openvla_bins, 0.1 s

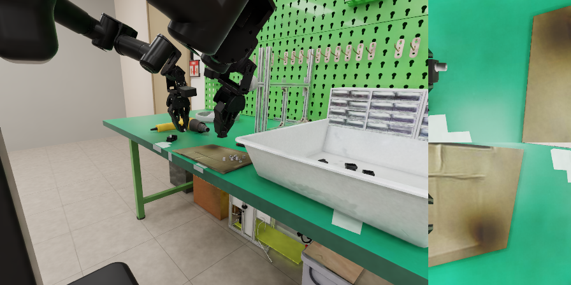R 25 -43 750, -23 81 55, 78 -19 60, 20. L -138 -65 940, 10 93 35, -83 27 -49, 26. Camera 255, 0 -96 -27

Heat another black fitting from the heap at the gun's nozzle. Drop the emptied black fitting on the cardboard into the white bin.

142 121 113 124 130 121 0 146 127 136 139 130 116 0
